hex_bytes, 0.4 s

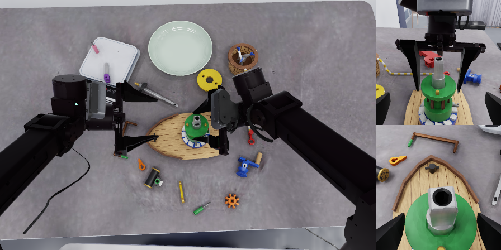R 25 651 217, -76 65 0, 1 0 100, 71. L -80 579 211, 98 20 7, 7 0 -100, 88. Camera 748, 0 95 32, 100 0 0

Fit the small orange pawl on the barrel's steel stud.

7FD7F87828057FE7FE34D84C80C7DA85B77E734732
